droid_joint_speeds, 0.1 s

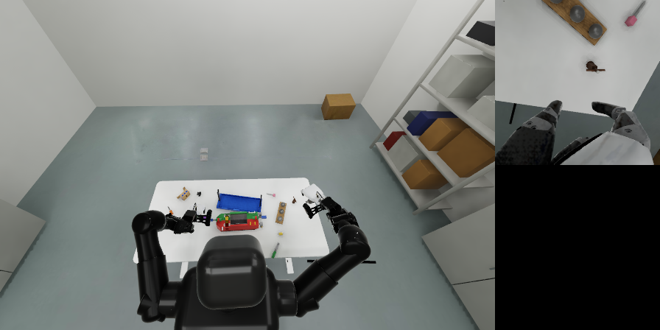R joints 121 -51 -78 79 -66 -24 20, 473 -407 188, 20 7 -98, 92 32 21, 32, tips 0 122 194, 0 173 211, -15 121 160, -37 126 155, -59 132 151. L joints -103 21 56 -94 36 26 24, 442 193 45, -1 -17 -99, 100 -4 0, 32, tips 5 103 200, 7 169 213, 18 115 159, 40 119 155, 62 123 151. Camera -51 -45 1141, 63 -3 -77, -3 -100 2

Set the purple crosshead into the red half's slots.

[0.00, 0.00, 0.00, 0.00, 0.00, 0.00, 0.00, 0.62, 0.000, 0.000, 0.000, 0.000, 0.000, 0.000, 0.000, 0.000, 0.000, 0.000, 0.000, 0.000, 0.000, 0.000, 0.000, 0.19, -0.01, 0.08, 0.18, 0.26, 0.01, -0.29, 0.70, 0.000, 0.000, 0.000, 0.000, 0.000, 0.000, 0.000, 0.000, 0.000, 0.000, 0.000, 0.000, 0.000, 0.000, 0.000]
